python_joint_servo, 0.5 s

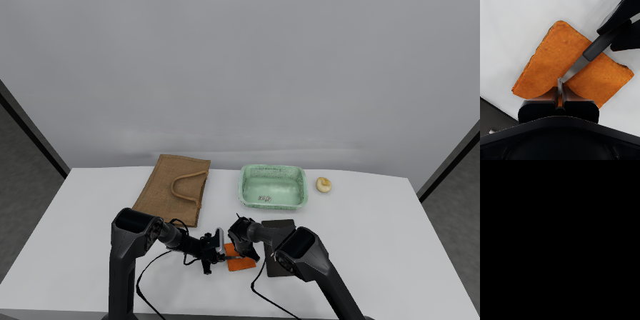R joints 42 138 -89 -5 44 92, 307 3 20, 3 -3 -100, 67 74 0, 4. L joints -16 127 -45 84 -33 -20, 285 90 29, 8 -61 -79, 99 11 2, 13. Camera -89 -12 989, 67 4 -74, 4 -100 -2
right.servo_j([0.732, 2.414, -1.547, -0.082, 0.769, 1.602])
right.gripper.move(0.004)
left.servo_j([-0.282, 2.219, -0.789, 1.472, -0.577, -0.344])
left.gripper.move(0.013)

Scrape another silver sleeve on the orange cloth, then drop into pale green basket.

right.servo_j([0.732, 2.415, -1.547, -0.082, 0.767, 1.602])
right.gripper.move(0.000)
left.servo_j([-0.289, 2.225, -0.797, 1.472, -0.577, -0.343])
left.gripper.move(0.000)
